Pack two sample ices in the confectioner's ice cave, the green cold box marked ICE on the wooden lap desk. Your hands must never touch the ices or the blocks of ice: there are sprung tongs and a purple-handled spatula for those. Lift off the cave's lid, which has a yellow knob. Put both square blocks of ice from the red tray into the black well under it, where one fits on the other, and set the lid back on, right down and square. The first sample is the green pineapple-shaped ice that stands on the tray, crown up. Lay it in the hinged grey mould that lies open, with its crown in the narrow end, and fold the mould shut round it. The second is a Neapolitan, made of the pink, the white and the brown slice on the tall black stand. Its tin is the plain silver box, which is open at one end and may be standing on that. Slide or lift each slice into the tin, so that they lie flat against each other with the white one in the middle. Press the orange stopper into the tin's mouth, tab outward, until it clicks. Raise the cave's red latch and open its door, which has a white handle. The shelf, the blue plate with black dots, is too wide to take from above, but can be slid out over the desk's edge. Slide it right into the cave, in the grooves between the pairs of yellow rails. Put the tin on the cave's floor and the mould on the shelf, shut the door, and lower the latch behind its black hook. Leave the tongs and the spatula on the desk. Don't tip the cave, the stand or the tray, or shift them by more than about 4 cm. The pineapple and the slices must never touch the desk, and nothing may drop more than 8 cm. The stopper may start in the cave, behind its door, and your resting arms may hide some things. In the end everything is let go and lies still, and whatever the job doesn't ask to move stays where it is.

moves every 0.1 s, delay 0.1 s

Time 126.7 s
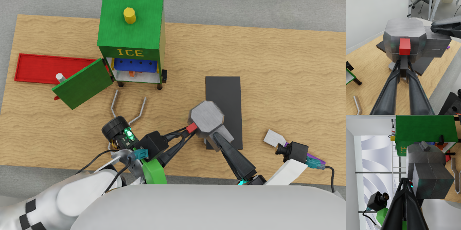C576 R516643281440500580500600500000e577645222 L506651284578526557559499420008e435643239

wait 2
R504493497 L491502505501493500492
R506485493 L482505510501485501492
R511486487 L469511515499474502492
R515492482 L459514519499467501492
R516499488501502501514 L458515517499466501492
R515503496502504502508 L459514515499467501492
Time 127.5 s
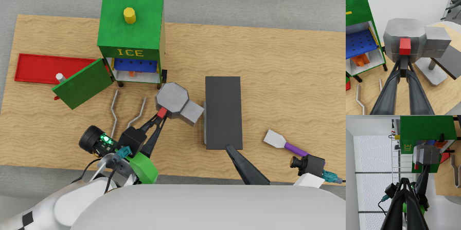C576 R520639275440501580500600499002e582641218 L492654292547524585587501451008e435645234

R523513507499512502519 L466512511498473500492e516514482
R531520514495519501513 L472510509498478500492e519514482
R541524515490524498526 L480510505498484500492
R548525514487528495519 L488507503498490500492
R543521510488524494511 L494504501499495500492
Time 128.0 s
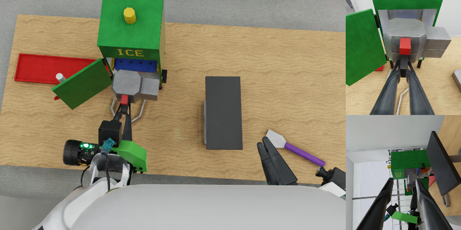C576 R537649279469510594499599489034e584638213 L478658298509525596600500490008e441650228

R534516507490519495500 L498503500e511506490
R524510505494514496500 L499502500e513507488
R516505503497509498500 L498504499
R507502502499504500500 L499503499
R502499501 L500503499
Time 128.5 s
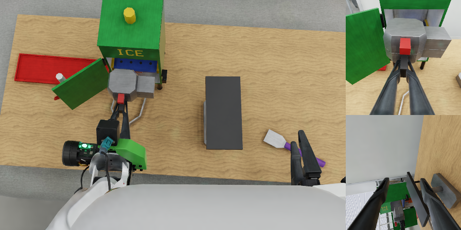C576 R551656281496526597501597474041e584638211 L477658298507524597600500493008e444652225

R500498501 L500503499
R500498501 L500503499
R500498501 L500503499
R500498501 L500502499
R500497501 L500502499
R500498500 L500502500
hold
